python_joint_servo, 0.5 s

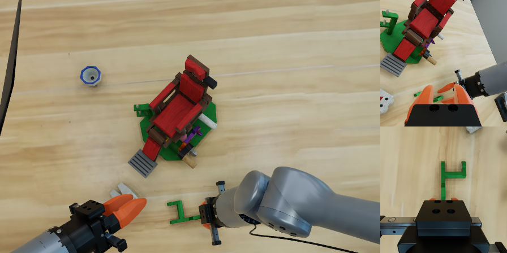R joints 60 114 -64 23 10 -33, 166 -30 30, -3 33 -95, 100 8 0, 25. L joints -65 75 -36 -4 10 -52, 192 91 201, 48 -66 -57, -32 -74 59, 26. Camera 138 1 756, 30 -2 -95, -8 -100 0
right.servo_j([1.048, 1.998, -1.111, 0.407, 0.182, -0.581])
right.gripper.move(0.025)
left.servo_j([-1.135, 1.312, -0.627, -0.068, 0.179, -0.906])
left.gripper.move(0.026)

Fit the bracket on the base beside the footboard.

right.servo_j([1.049, 2.019, -1.111, 0.397, 0.182, -0.579])
right.gripper.move(0.000)
left.gripper.move(0.025)
